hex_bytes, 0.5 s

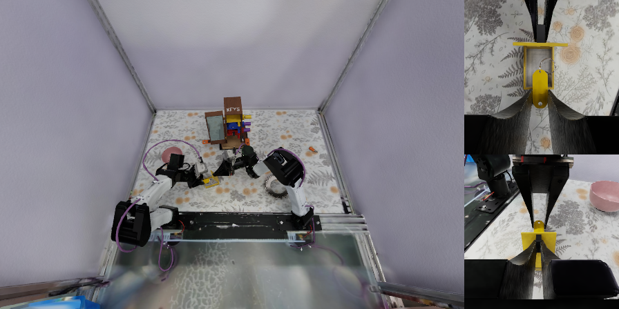R -100 869 401, -95 1 -32, -32 0 95, 8. L -173 903 375, 73 65 22, 32 -5 -94, 22. Camera 957, -2 86 51, 100 2 0

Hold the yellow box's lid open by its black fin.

8007FB8078118057F6FFF7FE8068028097F8802FFF
